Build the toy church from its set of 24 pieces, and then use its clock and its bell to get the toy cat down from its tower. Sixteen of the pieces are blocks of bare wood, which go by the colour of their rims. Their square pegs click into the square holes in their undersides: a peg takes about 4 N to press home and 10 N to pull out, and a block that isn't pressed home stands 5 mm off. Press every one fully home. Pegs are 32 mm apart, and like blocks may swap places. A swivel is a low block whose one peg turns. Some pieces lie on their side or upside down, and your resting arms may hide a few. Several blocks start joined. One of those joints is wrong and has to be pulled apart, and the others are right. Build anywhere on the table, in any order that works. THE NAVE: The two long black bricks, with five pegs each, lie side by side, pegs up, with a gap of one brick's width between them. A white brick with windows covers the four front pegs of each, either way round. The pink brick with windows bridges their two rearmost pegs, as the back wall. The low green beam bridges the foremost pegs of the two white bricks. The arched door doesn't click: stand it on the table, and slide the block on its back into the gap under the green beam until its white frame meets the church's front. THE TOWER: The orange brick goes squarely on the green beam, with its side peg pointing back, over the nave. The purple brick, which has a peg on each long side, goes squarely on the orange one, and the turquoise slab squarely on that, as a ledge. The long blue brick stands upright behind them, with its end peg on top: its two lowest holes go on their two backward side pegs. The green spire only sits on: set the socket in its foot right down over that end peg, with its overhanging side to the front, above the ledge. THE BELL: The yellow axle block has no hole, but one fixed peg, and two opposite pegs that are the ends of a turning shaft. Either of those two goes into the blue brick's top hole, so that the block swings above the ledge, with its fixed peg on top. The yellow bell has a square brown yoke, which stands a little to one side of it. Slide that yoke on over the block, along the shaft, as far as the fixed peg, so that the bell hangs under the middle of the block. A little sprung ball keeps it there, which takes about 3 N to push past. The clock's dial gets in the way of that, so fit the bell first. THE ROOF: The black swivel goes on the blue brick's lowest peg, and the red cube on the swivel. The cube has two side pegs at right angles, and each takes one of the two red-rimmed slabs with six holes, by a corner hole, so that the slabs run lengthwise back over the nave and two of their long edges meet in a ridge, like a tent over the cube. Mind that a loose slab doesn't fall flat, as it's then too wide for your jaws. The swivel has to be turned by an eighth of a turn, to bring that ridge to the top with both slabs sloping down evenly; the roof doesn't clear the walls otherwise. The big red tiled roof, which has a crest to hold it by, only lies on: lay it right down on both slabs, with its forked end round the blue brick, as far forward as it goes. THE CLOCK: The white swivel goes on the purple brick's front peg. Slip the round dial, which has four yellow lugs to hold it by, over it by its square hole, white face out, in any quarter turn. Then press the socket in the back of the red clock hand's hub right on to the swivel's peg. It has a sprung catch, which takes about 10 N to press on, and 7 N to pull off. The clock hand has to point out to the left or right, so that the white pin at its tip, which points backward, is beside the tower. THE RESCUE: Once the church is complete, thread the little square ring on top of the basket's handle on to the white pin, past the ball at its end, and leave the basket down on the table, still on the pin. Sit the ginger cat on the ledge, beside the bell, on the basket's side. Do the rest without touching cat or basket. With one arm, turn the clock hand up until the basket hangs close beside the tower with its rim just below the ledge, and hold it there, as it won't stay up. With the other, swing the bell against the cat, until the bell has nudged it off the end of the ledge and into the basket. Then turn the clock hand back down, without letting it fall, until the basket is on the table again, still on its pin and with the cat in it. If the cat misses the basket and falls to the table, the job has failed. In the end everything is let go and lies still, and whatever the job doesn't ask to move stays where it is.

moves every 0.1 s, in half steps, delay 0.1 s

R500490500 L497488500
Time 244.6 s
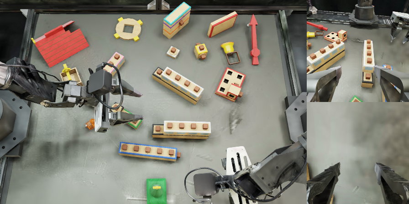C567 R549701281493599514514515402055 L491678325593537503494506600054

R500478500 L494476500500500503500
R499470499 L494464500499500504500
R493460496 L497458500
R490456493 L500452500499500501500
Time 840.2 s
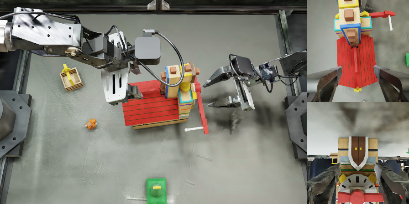C567 R535693339414549487516502401054 L491658330548587505493497600053

R508504500 L500492466506528503500
R507504501 L500498466506528503500
R504502501 L500500463507532504500
L500502466504528504500
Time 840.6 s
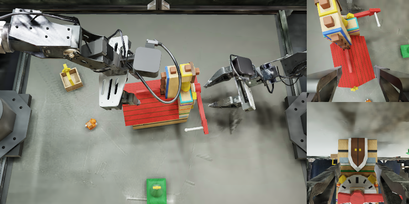C567 R536694339414550487515501401054 L491657326548588501511493599053

L502502465504528504500
L502502462506532503500
L502500465506528503500
L502502465504530504500
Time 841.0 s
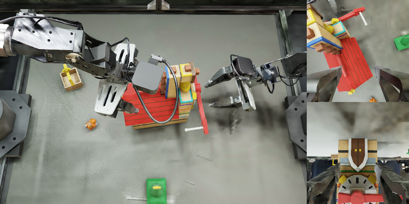C567 R536694339414550487515501401054 L492657320546589496529489595053

L500502463504532504500
L499502465503528503500
L498504463503528503500
L499502462504532501500
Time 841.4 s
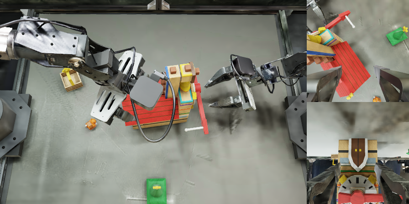C567 R536694339414550488515501401054 L492657316544590492545486588053

L498502463504530501500
L498500463504530501500
L498502460504532501500
L498502463503528503500
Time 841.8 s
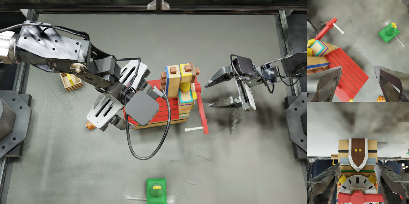C567 R536694339414550488515501401054 L492657310541590487561483577053

L499504465501530501500
L499508465501532504500
L499510465499530504500
L502512465497528506500
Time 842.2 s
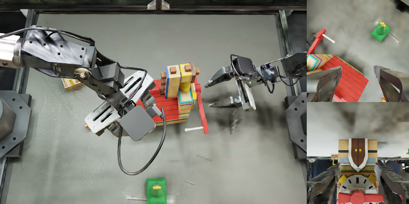C567 R536694339414550488515501401054 L493658305538591482575482564053

L502516465497530506500
L502518465497530506500
L505520468496528507500
L506522469494526508500
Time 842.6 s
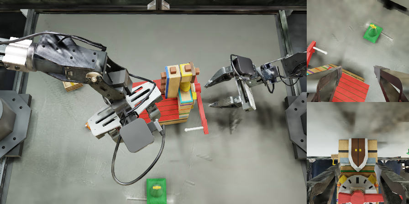C567 R536694339414550488515501401054 L494660301532592476585484550053

L506524469493526510500
L503518477494520508500
L503518480493518507500
L504520479491520506500
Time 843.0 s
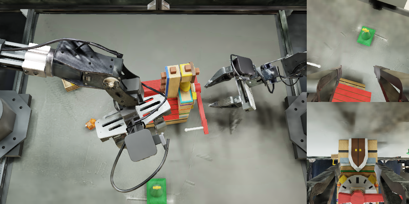C567 R536694339414550488515501401054 L495665297524592470592489537053

L506524477490522507500
L507522485490518507500
L507522487490518507500
L507522487489518506500
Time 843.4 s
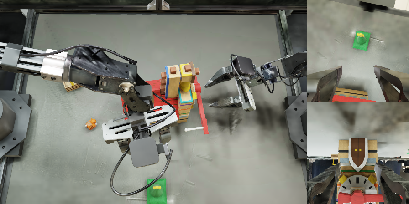C567 R536694339414550488515501401054 L497669293516592464597493525053

L509522486487520507500
L507518487489518506500
L504518487489514506500
L504518487489512503500
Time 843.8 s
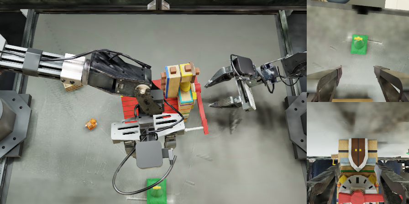C567 R536694339414550488515501401054 L499674291509590458599497513053

L503520486489512503500
L504514487489512503500
L503508492491508503500
L500506492493504501500
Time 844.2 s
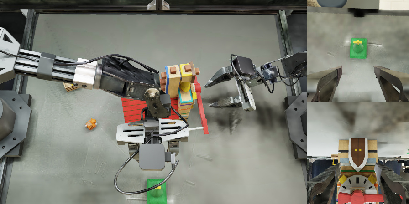C567 R536694339414550488515501401054 L500678289504588453600498506053

L497506491
L496508490
L494510489
L493512487
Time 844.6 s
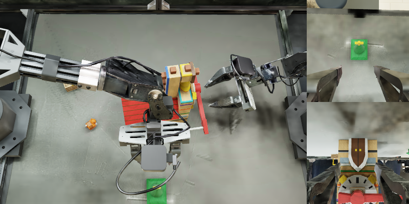C567 R536694339414550488515501401054 L501679288504588452600498505053

L489514489
L487512487
L487510484
L489512483497504503500
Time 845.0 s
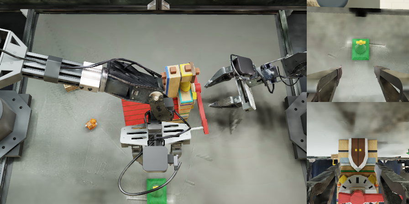C567 R536694339414550487515501401054 L502681288505588452600498506053

L487508484496504504500
L487508484496504504500
L487510487
L486508483
